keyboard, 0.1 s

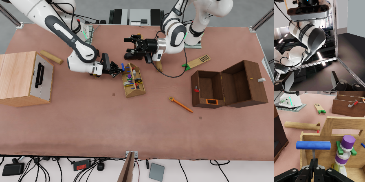R -112 803 437, 82 55 18, 22 -2 -97, 5. L -60 533 447, -95 -26 -18, 22 -12 -97, 78. Camera 936, 0 95 32, 100 0 0

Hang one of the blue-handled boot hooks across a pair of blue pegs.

R> x5 L> x1
